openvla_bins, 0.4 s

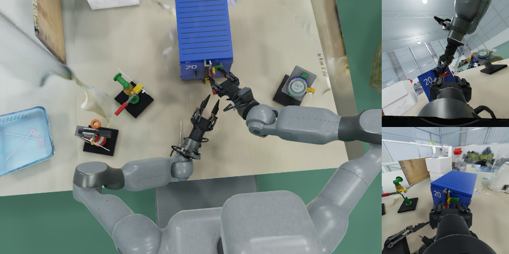R 85 -205 1397, -49 -59 64, 82 -56 11, 44. L 86 -104 1407, 43 -90 4, 81 41 42, 44. Camera 1492, 0 -20 -98

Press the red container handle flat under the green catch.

127 128 128 128 128 128 129 129 126 128 128 128 128 127
